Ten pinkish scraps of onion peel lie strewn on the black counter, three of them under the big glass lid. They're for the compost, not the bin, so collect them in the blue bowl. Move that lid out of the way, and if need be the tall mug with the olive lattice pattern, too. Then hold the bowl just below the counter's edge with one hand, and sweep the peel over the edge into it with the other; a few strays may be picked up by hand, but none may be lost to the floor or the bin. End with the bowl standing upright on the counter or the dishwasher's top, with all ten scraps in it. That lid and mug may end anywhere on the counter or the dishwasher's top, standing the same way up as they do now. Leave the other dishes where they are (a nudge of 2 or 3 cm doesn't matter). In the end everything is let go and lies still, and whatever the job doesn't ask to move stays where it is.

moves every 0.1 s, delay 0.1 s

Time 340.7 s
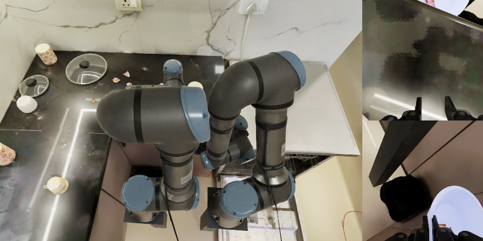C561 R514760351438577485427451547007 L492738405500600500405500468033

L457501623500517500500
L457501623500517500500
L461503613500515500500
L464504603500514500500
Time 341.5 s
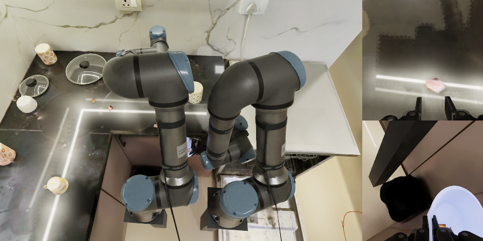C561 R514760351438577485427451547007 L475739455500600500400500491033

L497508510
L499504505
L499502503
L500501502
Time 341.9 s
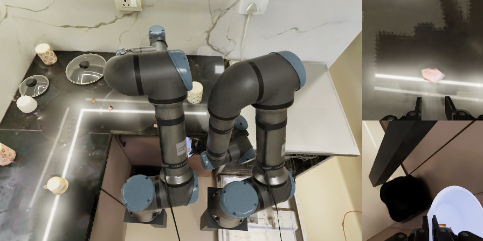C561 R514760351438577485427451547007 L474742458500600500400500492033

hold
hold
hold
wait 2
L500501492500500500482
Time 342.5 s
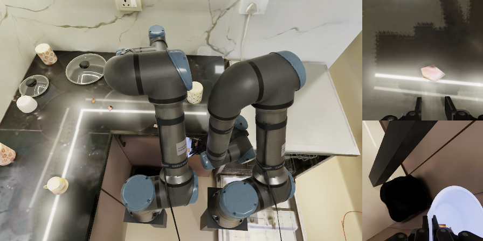C561 R514760351438577485427451547007 L474742459500600500400500493033

L499501484500500500482
L500502470500491500482
L500500459500482500490
L505500443500475500495
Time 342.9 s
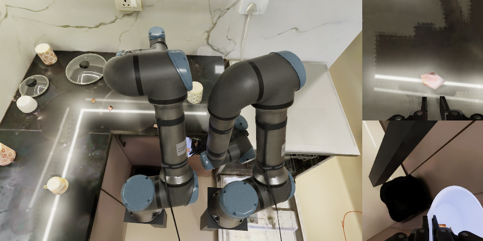C561 R514760351438577485427451547007 L474742457500600500400500492019

L510500429500470500500
L520500415500474500500
L527500405500479500500
L535500398500486500500
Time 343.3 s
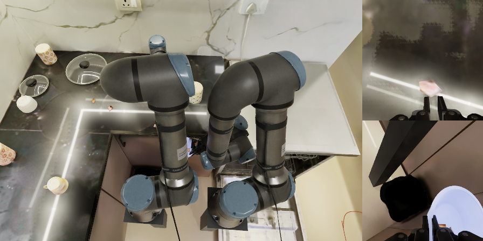C561 R514760351438577485427451547007 L476743440500600500405500469014

L540501395500491500500
L543501393500495500500
L545501393
L546501394500500500500
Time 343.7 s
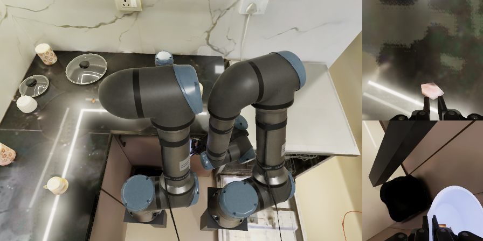C561 R514760351438577485427451547007 L485743415500600500408500461014

L546501395500503500500
L542501402500506500500
L538501410500509500500
L531501423500512500500
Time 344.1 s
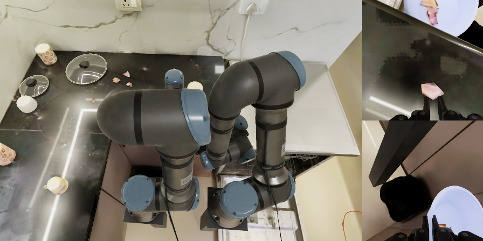C561 R514760351438577485427450547007 L496743391500600500407500462014

L526501434500514500500
L520501448500514500500
L515500459500513500500
L510500472500510500500
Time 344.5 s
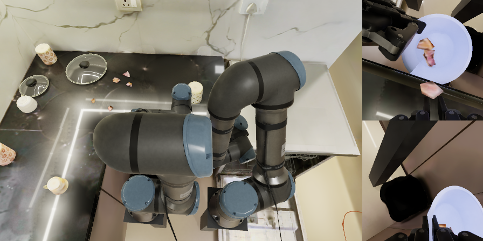C561 R514760351438577485427450547007 L503743374500600500404500472014

L506500483500507500500
L503500490500504500500
L501500495
L500500497
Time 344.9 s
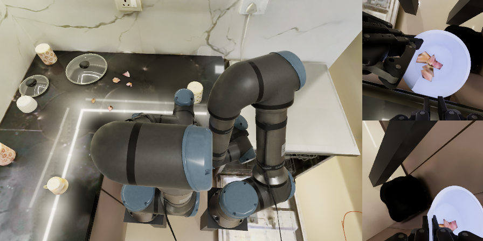C561 R514760351438577485427450547007 L505743369500600500402500479014

hold
hold
hold
hold
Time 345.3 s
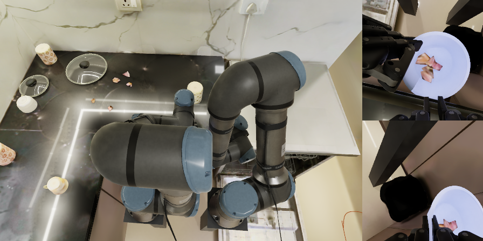C561 R514760351438577485427450547007 L505743369500600500402500479014

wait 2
L495495506500499500518
L490490511500498500518
L472485528500494500518
L457481545500490500518
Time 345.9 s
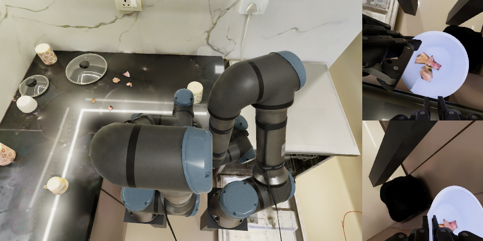C561 R514760351438577485427450547007 L504742370500600500402500479021

L439484562500485500505
L426489575500482500500
L418494582500479500500
L412497587500478500500
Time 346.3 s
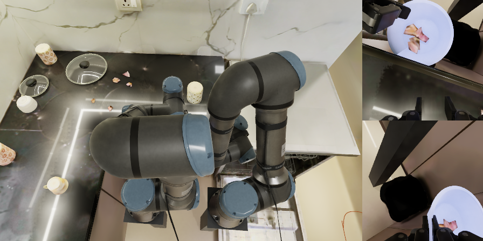C561 R514760351438577485427450547007 L491738383500600500405500468032

L410499589500477500500
L408500590500476500500
L408500590500476500500
L408501590500475500500
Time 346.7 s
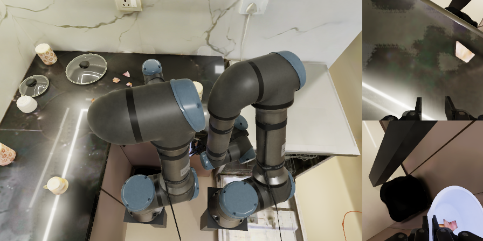C561 R514760351438577485427450547007 L470738404500600500413500451032

L408501590500475500500
L408501590500475500500
L408501590500475500500
L408501590500475500500
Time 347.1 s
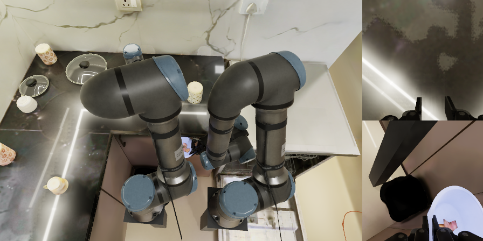C561 R514760351438577485427450547007 L451738424500600500423500436032

L417503582500477500500
L425505573500479500500
L444511554500485500500
L460517538500490500500
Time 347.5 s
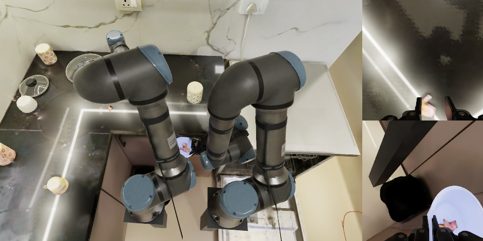C561 R514760351438577485427450547007 L430738445500600500437500422032

L476516523499494500500
L486512513499497500500
L493508507
L496504503
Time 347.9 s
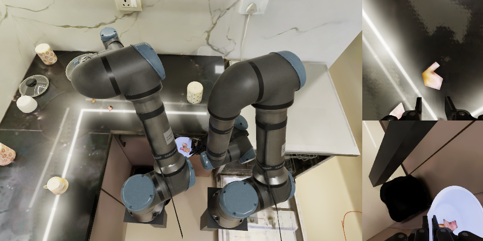C561 R514760351438577485427450547007 L421741454500600500444500417032

L498503501
L498502501
hold
hold
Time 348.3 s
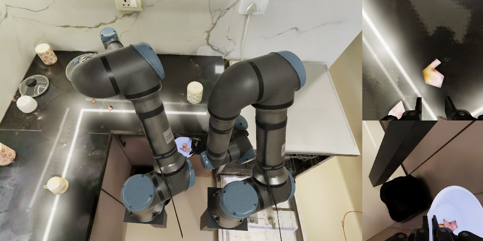C561 R514760351438577485427450547007 L421742454500600500444500417032

hold
hold
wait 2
L500500497500493500488
L500500495501486500488
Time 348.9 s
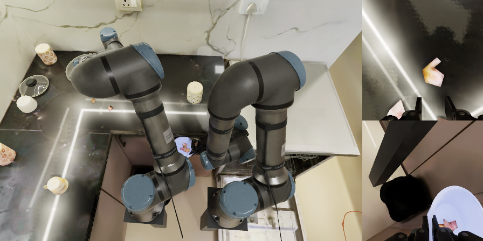C561 R514760351438577485427450547007 L420742454500600500444500417032

L499500489501470500488
L498500485501456500490
L503499485501457500500
L508499486500462500500
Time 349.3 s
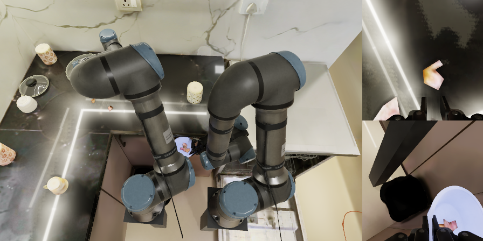C561 R514760351438577485427450547007 L420743452500600500463500407021

L521499491500487500500
L532499495500511500500
L547499493500535500500
L558499489500553500500
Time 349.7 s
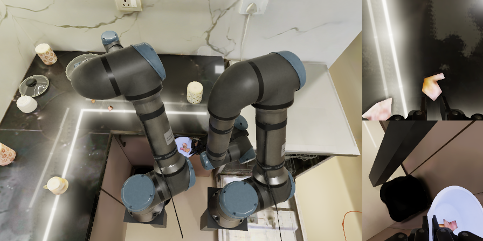C561 R514760351438577485427450547007 L424743450500600500479500402021

L572499474500553500500
L582499460500548500500
L587499444500538500500
L588500433501530500500
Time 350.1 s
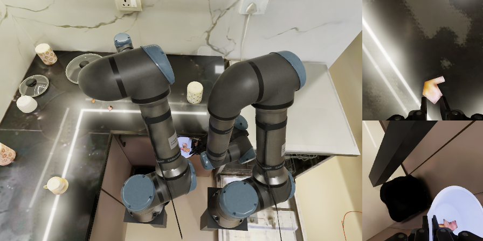C561 R514760351438577485427450547007 L437743446500600500445500416021

L586500424501522500500
L584500418501518500500
L581500414500514500500
L579500411500512500500
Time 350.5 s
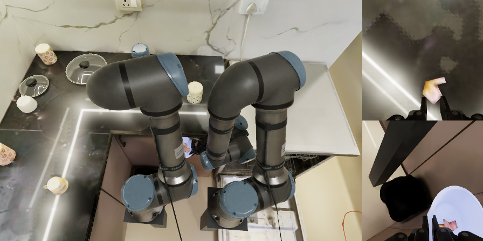C561 R514760351438577485427450547007 L461743427500600500426500433021

L576500409500511500500
L574501407500510500500
L571501406500510500500
L569501406500509500500
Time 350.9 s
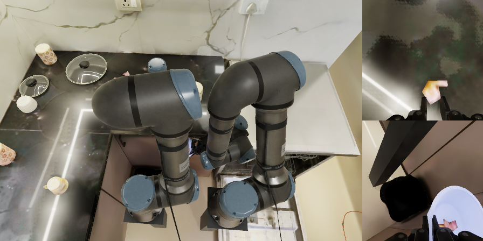C561 R514760351438577485427450547007 L479743406500600500420500440021

L562501412500509500500
L556501418500509500500
L546501429501509500500
L539500439501509500500
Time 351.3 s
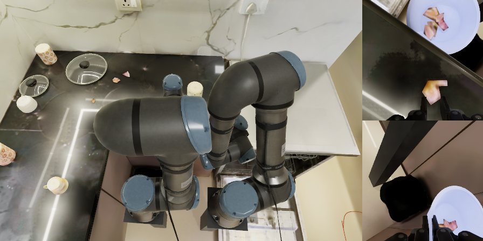C561 R514760351438577485427450547007 L495743385500600500415500447021

L530500452501508500500
L523500462500507500500
L515500474500505500500
L509500484500503500500
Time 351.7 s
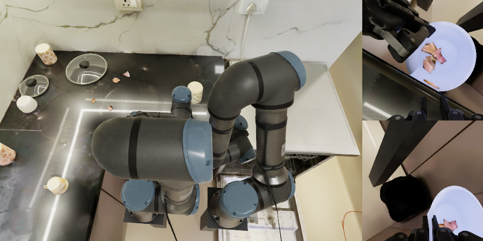C561 R514760351438577485427450547007 L503743372500600500412500453021

L505500491
L503500495
L501500497
L501500498
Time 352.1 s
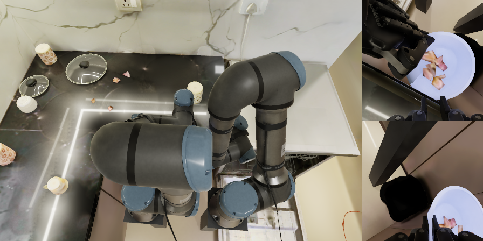C561 R514760351438577485427450547007 L504743369500600500411500454021

hold
hold
hold
hold
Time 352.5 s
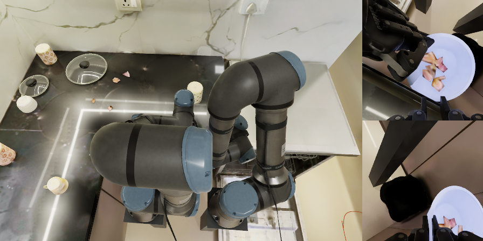C561 R514760351438577485427450547007 L504743369500600500411500454021

hold
L494495506500499500517
L489490512500498500517
L472485530500493500517
L456480548500489500517
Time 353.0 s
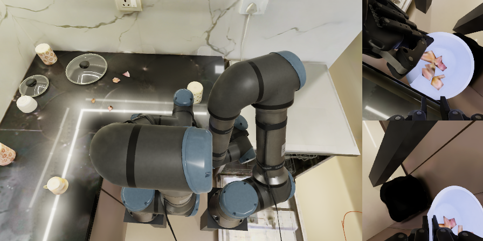C561 R514760351438577485427450547007 L503742370500600500411500454027

L439484566500484500500
L426489579500481500500
L418494587500478500500
L413497591500477500500
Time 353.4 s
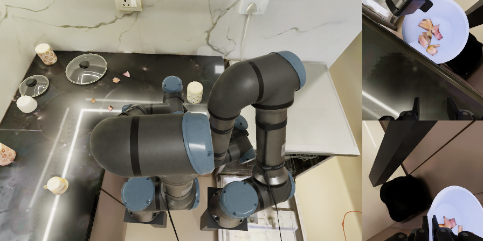C561 R514760351438577485427450547007 L491738384500600500417500444038

L410499593500476500500
L409500594500475500500
L409501595500475500500
L409501595500475500500
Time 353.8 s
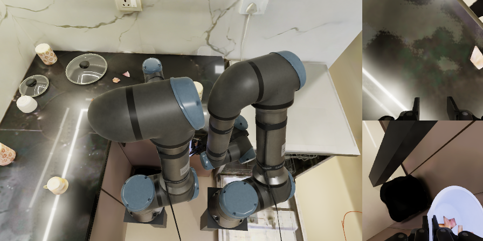C561 R514760351438577485427450547007 L470738406500600500430500428038

L409501595500474500500
L409501595500474500500
L409501594500474499500
L409502594500474499500
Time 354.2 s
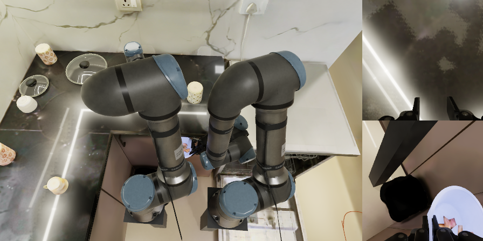C561 R514760351438577485427450547007 L449738430500600501447500415038

L409502594499474499500
L409502594499473500500
L417503586499475500500
L425504578500478500500
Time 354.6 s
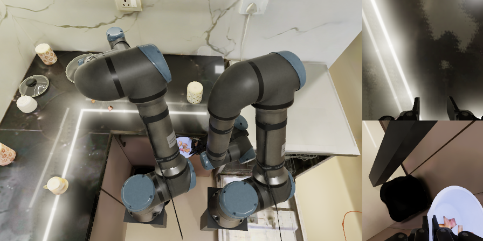C561 R514760351438577485427450547007 L430738450500600500464500407038

L443511558500484500500
L459517541500489500500
L475516525500494500500
L486512514500497500500
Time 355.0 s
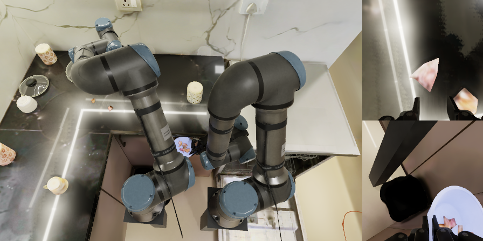C561 R514760351438577485427450547007 L413739468500600500481500402038

L492508507
L496505503
L497503501
L498502501
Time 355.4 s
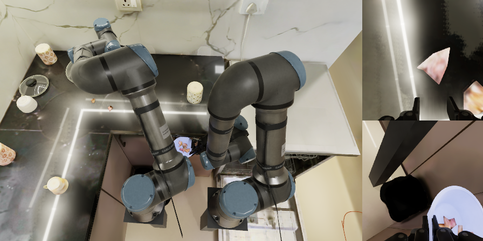C561 R514760351438577485427450547007 L410742471500600500483500402038

hold
hold
hold
hold
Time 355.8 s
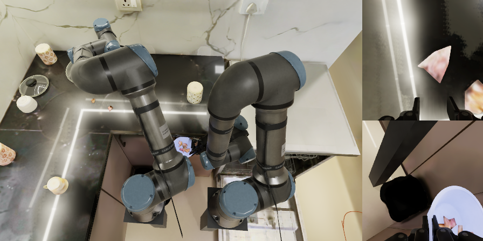C561 R514760351438577485427450547007 L410742471500600500483500401038

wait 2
L508500497500500500490
L515501494500500500490
L529501493500506500490
L541499493500512500490
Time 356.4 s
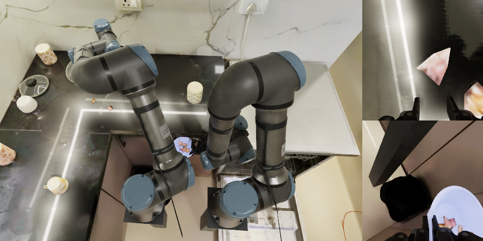C561 R514760351438577485427450547007 L411743470500600500483500401034

L550499492500531500500
L556499492500547500500
L567499479500552500500
L577499466500552500500
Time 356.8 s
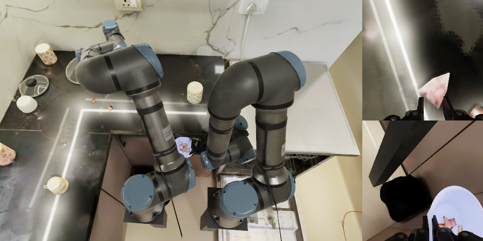C561 R514760351438577485427451547007 L422743468500600500463500407028

L583499450500543500500
L500500500500500500500
L500500500500500500500
L486500509500494500500
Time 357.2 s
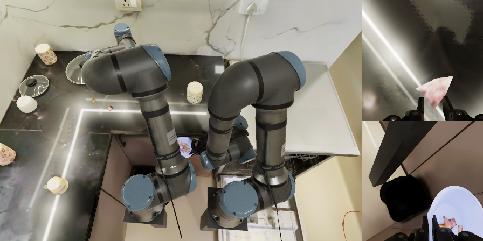C561 R514760351438577485427450547007 L434743463500600499438500421028

L488501507500496500500
L494501504
L497500502
hold
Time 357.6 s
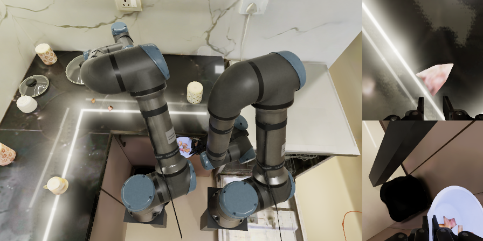C561 R514760351438577485427450547007 L431743465500600499442500419028

hold
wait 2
L498496502500500500505
L496493503500500500505
L489493508500500500505
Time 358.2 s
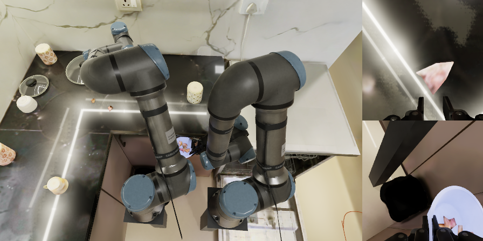C561 R514760351438577485427450547007 L431743465500600500442500418028

L484494512500500500505
L485496510
L489498508
L493499504
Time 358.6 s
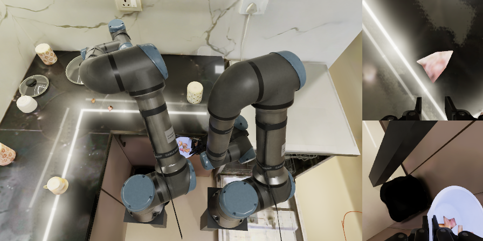C561 R514760351438577485427450547007 L427741467500600500442500418033

L497499502
hold
hold
hold
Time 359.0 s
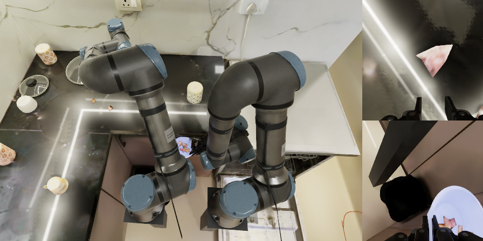C561 R514760351438577485427450547007 L426741468500600500442500418033

hold
L505503495500498500490
L511505489500497500490
L523505481500498500490
L534503475501500500490
L551501464501514500500
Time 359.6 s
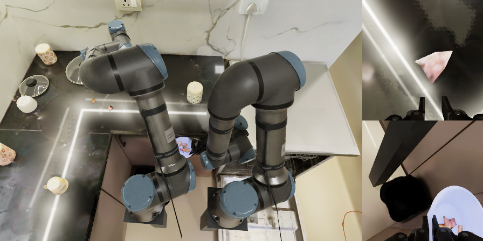C561 R514760351438577485427450547007 L428742467500600499443499418025

L565501455501528500500
L574500441501530500500
L578500431500529500500
L578500421500522500500
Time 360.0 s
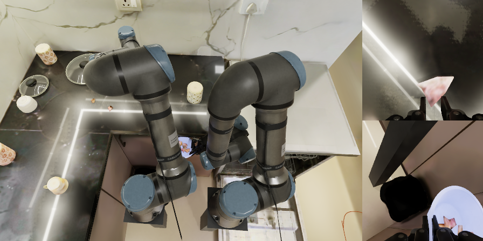C561 R514760351438577485427450547007 L440742458500600500433500426023

L577500415500517500500
L575500410500513500500
L573501407500510500500
L571501404500508500500
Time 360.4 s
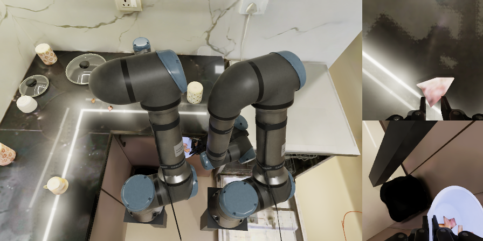C561 R514760351438577485427450547007 L459743439500600500421500439023

L569501403501507500500
L567501402501506500500
L566501401501505500500
L564501401500505500500
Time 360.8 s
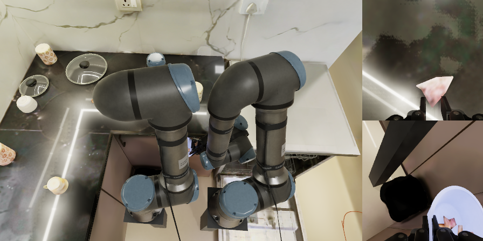C561 R514760351438577485427450547007 L477743413500600500416500445023

L563501401500505500500
L557501408500505500500
L551501415500505500500
L543500427500505500500
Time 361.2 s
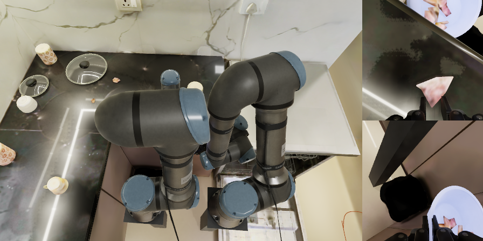C561 R514760351438577485427450547007 L493743390500600500414500449023

L536500437500505500500
L528500451500505500500
L521500461500504500500
L514500474
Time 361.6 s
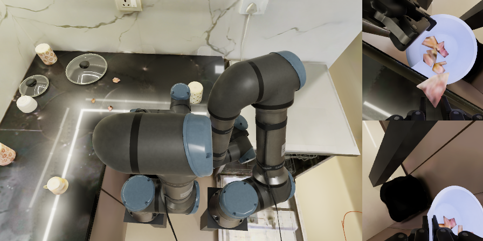C561 R514760351438577485427450547007 L502743375500600500412500452023

L509500484
L505500491
L502500495
L501500497
